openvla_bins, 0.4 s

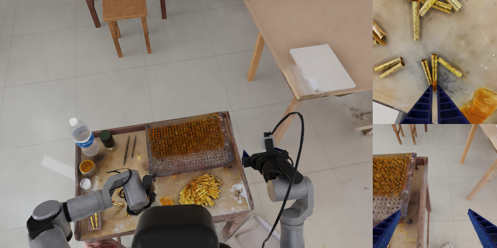R 277 99 1144, -15 -40 91, 98 -17 8, 103. L -171 350 1222, -1 45 89, 75 -58 30, 9. Camera 1248, -2 -48 -88

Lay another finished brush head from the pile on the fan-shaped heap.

128 128 128 128 128 128 255 128 126 124 127 127 129 5
